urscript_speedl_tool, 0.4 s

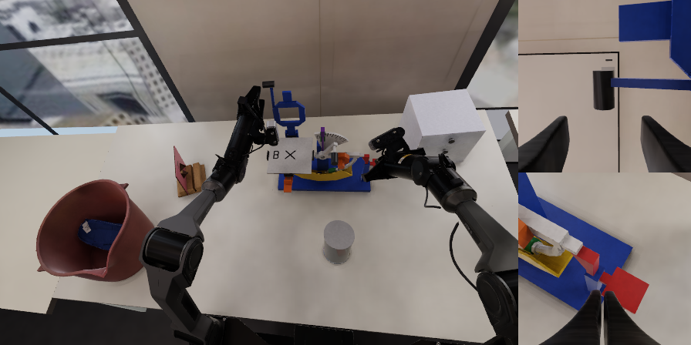R 202 723 441, -22 77 60, 93 -3 38, 0. L -107 558 581, 34 -14 93, 1 99 14, 52. Camera 892, -16 84 52, 98 18 0

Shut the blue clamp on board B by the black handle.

speedl(in_tool([-0.001, 0.027, 0.027, -0.03, -0.10, 0.10]), a=5) # right
rq_move(255) # right
speedl(in_tool([0.000, 0.000, 0.000, 0.00, 0.00, 0.00]), a=5) # left
rq_move(123) # left
